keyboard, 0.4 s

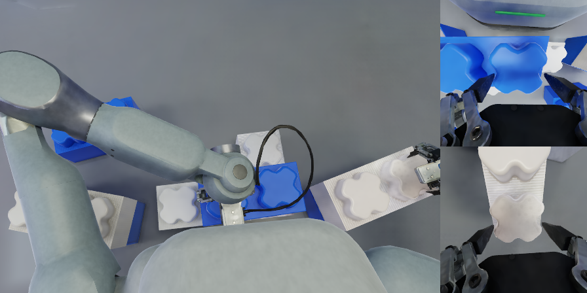R 546 839 135, -1 100 -1, -36 0 93, 101. L 14 847 79, -1 100 -1, -99 -1 -15, 100. Camera 1205, 0 97 25, 100 0 0

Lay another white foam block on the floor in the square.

L> a55 r21 w16 q8
